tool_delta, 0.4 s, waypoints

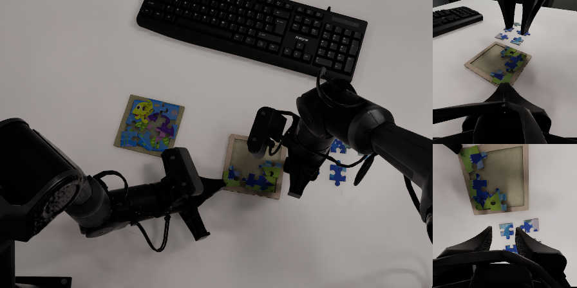R 136 799 243, -2 100 -4, 32 4 95, 38. L -6 837 212, 78 53 33, 39 0 -92, 0. Camera 852, -1 94 33, 100 1 0

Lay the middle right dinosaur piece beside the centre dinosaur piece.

R528488507504499499499 L496500500500497499500
